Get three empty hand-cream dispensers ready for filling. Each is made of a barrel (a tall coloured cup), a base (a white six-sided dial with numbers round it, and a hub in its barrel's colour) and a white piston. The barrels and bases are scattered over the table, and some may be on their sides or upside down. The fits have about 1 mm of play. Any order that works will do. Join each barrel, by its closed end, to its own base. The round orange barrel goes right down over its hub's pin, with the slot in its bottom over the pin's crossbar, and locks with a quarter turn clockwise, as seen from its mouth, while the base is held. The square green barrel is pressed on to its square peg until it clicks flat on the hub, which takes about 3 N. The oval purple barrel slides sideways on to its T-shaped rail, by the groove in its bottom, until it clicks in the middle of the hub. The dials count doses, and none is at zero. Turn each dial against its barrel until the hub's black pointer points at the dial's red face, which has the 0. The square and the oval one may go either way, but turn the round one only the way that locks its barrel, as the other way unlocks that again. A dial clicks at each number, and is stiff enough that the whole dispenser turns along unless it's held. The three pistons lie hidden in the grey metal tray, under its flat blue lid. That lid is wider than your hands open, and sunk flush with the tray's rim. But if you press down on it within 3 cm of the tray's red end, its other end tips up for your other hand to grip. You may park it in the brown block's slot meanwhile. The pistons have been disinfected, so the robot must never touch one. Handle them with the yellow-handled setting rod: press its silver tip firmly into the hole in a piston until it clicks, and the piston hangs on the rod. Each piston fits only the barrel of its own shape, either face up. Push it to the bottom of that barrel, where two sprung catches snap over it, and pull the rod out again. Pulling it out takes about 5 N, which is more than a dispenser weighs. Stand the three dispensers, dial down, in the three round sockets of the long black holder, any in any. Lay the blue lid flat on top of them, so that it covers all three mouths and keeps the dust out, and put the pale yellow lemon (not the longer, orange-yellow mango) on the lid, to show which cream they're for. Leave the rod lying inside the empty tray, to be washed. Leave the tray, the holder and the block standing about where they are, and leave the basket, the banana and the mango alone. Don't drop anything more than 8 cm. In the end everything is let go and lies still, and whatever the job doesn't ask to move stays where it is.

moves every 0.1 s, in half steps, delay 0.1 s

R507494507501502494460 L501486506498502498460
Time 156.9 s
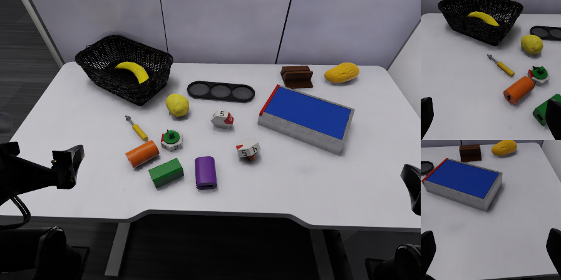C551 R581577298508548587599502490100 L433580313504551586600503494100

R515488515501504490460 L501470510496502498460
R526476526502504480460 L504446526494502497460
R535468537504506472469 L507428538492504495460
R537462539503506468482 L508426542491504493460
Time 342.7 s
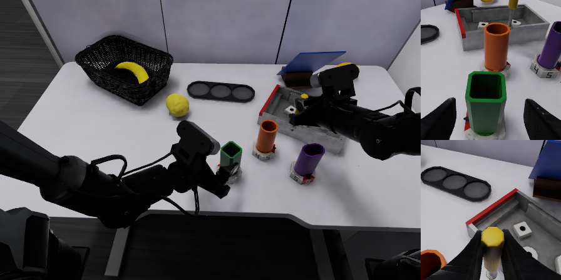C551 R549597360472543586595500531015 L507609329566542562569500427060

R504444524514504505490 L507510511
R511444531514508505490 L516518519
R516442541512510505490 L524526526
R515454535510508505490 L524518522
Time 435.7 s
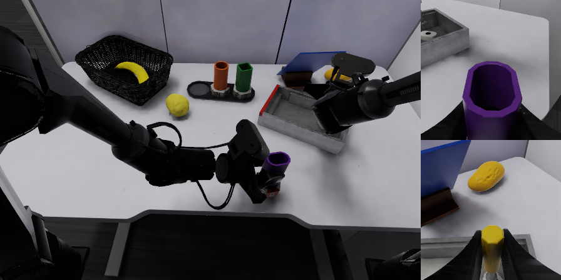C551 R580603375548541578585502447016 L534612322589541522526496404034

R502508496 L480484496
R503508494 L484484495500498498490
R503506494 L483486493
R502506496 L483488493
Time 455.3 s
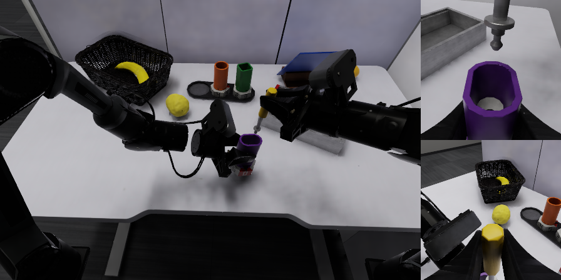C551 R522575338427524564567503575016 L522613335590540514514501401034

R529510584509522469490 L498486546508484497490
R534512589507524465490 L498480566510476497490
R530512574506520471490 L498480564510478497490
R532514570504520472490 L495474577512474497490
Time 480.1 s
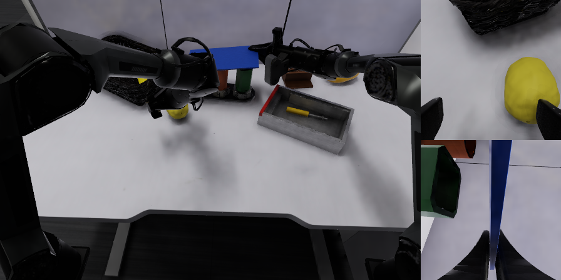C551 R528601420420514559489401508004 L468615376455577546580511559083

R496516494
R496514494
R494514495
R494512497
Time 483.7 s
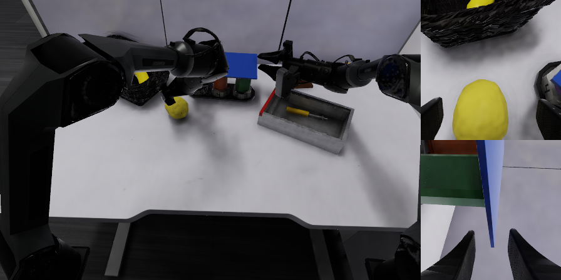C551 R534607413420514558489401509029 L475615390458576549577500564083

R512502501
R510502501
R510502501
R510502501
R510502501
R508502501
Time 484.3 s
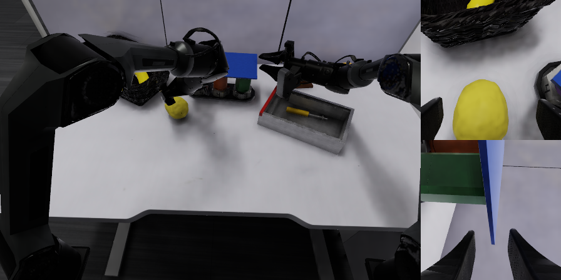C551 R536607413420514558489401509029 L475615390458576549577501564083

R504502500
hold
hold
hold
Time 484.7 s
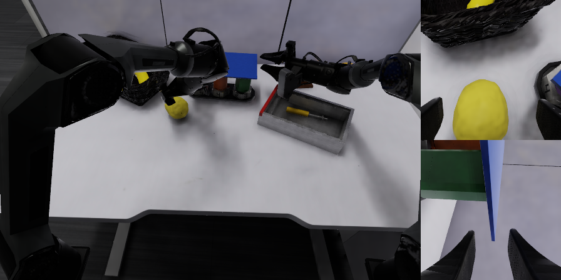C551 R536607413420514559489401508029 L475615390458576549577501564083

L498508498500502500500
L496516496500504500500
L494530495500506500500
L496534496502508498500
L498528502504508498500
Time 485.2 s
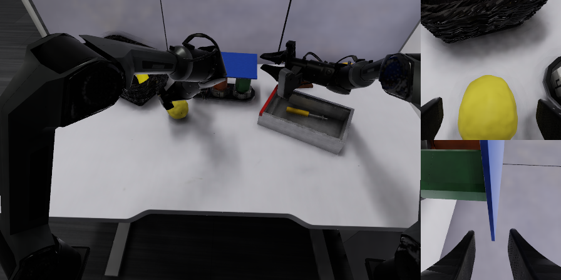C551 R536607413420514559489401508029 L473620388458577548578503562083

L501522506506506497500
L501518508506504497500
L501516508
L501518506
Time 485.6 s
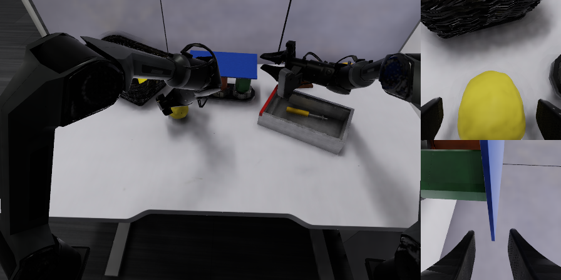C551 R536607413420514559489401508029 L473623388460577550579501561083

L501520506
L500522504
L501522506
L500518504
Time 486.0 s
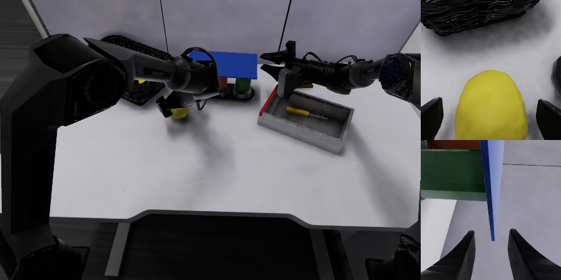C551 R536607413420514559489401508029 L473625389460577551579501561083

L500512504
L500508502
L502506502
L502506502
L502506504
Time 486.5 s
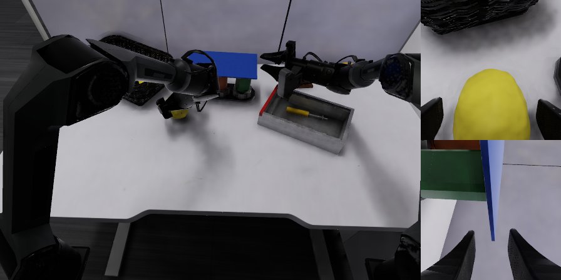C551 R536607413420514559489401508029 L473626389460576551579501561083

L500506502
L500504502
hold
hold
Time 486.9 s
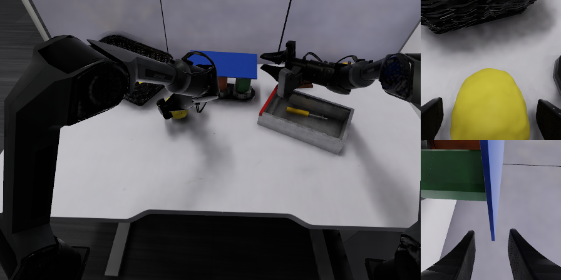C551 R536607413420514559489401508029 L473627389461576551580500560083

hold
hold
L500500500500500500460
L500500500500500500460
L500500500500500500460
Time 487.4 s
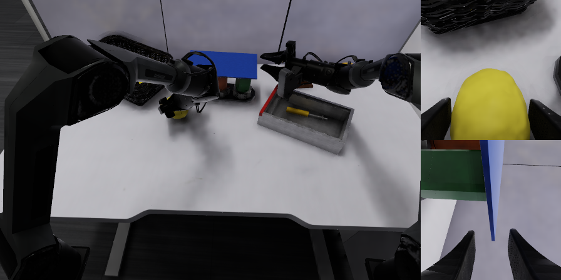C551 R536607413420514559489401508029 L473627389461576551580500560060

L500500500500500500460
L500498500500500500460
L500498500500500500460
hold
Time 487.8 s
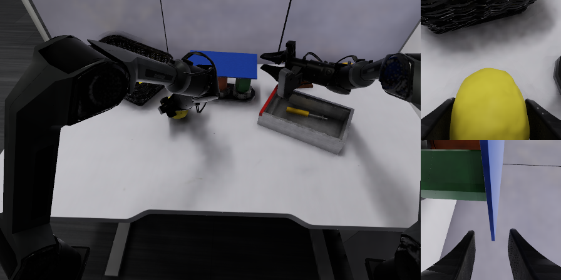C551 R536607413420514559489401508029 L473627389461576551580501560059

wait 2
L500490500
L500480500
L496456494
L491432489500502500490
L480404474500504498490
L470394458498508496490
L481404447496514496490
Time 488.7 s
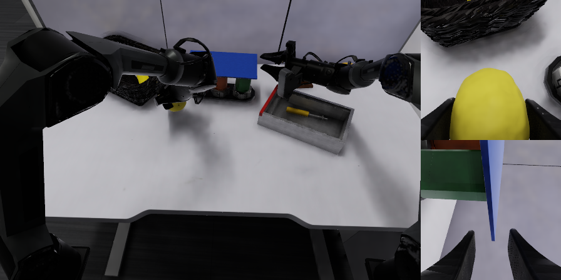C551 R536607413420514559489401508029 L471614387463576553582499557059

L497420444496518498490
L533442459496524498490
L564458470496528498490
L567472482498524498490
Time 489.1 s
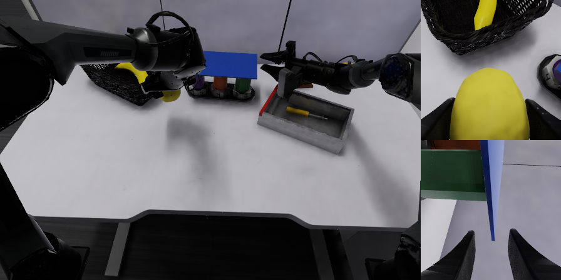C551 R536607413420514559489401508029 L473603381470578556588499548059

L574474500498524496490
L578474515498524496490
L582478525496526496490
L579482537496528498490
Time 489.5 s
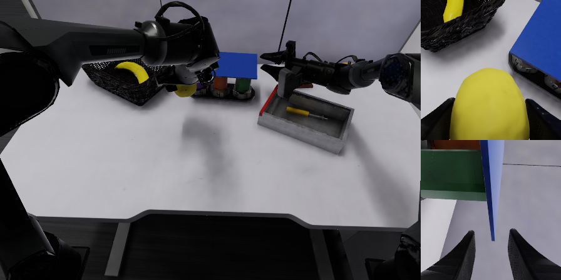C551 R536607413420514559489401508029 L483600382478578558592498538059

L574482548496528500490
L569480554496530500490
L547484538498522500490
L538484545498522500490
